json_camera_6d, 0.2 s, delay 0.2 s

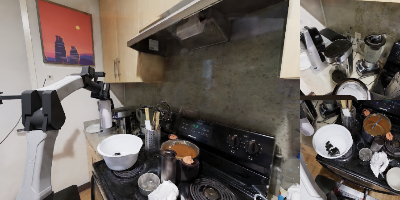R -306 -7 814, 23 20 95, 97 5 -24, 66. Camera 530, -1 -99 -14
{"arm": {"position": [-0.306, -0.007, 0.814], "rotation": [0.097, -0.978, 0.186, 0.969, 0.050, -0.243], "gripper": 0.066}}

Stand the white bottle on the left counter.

{"arm": {"position": [-0.351, 0.040, 0.870], "rotation": [0.069, -0.965, 0.254, 0.979, 0.017, -0.202], "gripper": 0.026}}
